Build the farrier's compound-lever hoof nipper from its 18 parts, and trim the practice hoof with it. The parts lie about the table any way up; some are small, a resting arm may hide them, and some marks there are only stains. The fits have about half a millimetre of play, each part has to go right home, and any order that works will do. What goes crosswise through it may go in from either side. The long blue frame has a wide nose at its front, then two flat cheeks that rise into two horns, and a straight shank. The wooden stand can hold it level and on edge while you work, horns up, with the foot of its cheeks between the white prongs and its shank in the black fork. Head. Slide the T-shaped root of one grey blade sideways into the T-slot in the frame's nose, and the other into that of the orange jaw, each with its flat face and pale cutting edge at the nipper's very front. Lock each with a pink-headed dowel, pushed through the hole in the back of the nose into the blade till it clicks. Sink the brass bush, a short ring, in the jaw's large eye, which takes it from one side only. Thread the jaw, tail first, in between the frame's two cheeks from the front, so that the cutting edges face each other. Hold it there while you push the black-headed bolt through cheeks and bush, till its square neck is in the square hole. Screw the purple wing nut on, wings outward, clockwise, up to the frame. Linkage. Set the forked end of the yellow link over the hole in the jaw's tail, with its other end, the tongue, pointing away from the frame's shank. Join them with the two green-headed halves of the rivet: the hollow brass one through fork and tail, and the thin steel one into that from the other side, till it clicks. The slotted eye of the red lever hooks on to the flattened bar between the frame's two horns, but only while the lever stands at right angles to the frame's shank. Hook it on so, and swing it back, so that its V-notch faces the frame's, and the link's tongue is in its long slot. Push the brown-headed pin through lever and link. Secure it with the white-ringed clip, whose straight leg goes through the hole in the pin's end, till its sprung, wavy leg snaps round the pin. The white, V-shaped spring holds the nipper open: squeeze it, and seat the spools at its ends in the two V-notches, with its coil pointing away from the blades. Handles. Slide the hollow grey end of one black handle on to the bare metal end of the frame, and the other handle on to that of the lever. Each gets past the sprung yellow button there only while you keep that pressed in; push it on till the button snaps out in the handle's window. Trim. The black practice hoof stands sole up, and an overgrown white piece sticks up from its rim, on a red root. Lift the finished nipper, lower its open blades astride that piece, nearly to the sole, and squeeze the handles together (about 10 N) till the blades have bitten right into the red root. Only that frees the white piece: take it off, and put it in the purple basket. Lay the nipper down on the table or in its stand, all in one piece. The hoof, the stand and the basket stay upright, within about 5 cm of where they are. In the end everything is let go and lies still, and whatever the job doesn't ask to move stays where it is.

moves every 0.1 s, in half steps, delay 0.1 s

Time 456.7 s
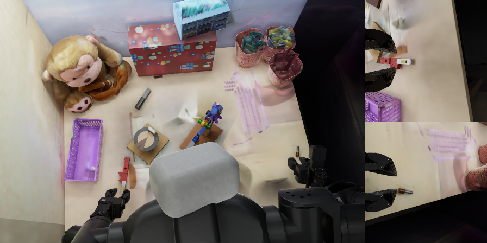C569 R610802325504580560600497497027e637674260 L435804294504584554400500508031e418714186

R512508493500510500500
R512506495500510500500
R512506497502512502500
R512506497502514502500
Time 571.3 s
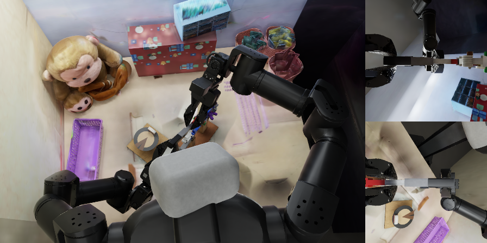C569 R502752340462576446418500557012e592694321 L490734323545438564418499557020e404728274

hold
L500500500
L504502502
L506504506
L504504506
L504504506e507510492
L506504506e507510490
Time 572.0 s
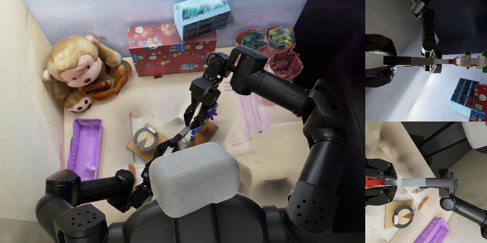C569 R502752340462576446418500557012e592694321 L490735324546439564418499557020e405728274

L504504506
L504504506
L504504506
L504502504
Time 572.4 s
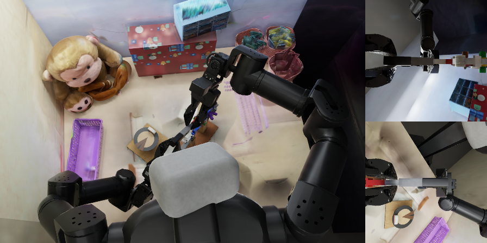C569 R502752340462576446418500557012e592694321 L491736325546439564418499557020e406729274

hold
hold
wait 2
R500500500500500500514
R500500500500500500513
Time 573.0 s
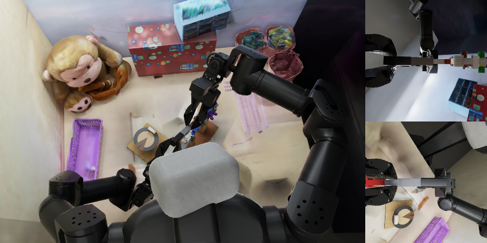C569 R502752340462576446418500557012e592694321 L492737325546439564418499557020e407730274

R502500500500500500511
hold
R502502504
R502502502
